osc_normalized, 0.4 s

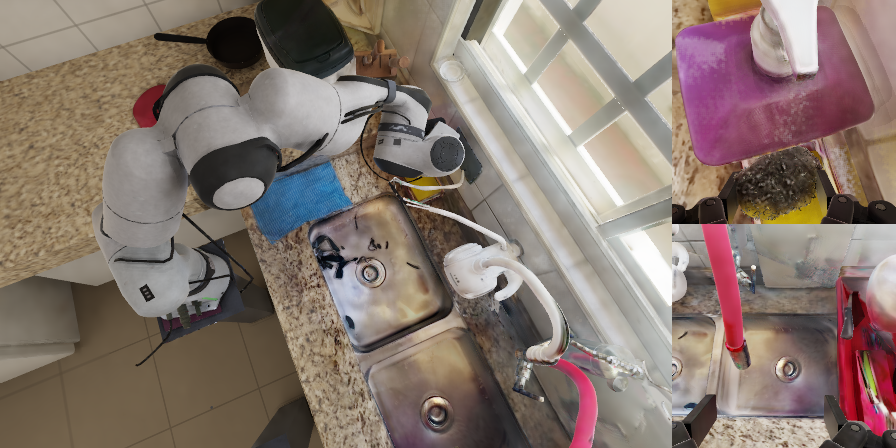R 355 -330 394, 49 2 -87, 1 -100 -2, 88. L 688 355 87, 20 38 -90, 96 -24 12, 63. Camera 296 9 978, 11 27 -95, 92 -39 0

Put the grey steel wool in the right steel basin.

[0.000, 0.000, 0.000, 0.000, 0.000, 0.000, -0.99, 0.002, 0.000, 0.002, 0.000, 0.000, 0.000, 0.41]
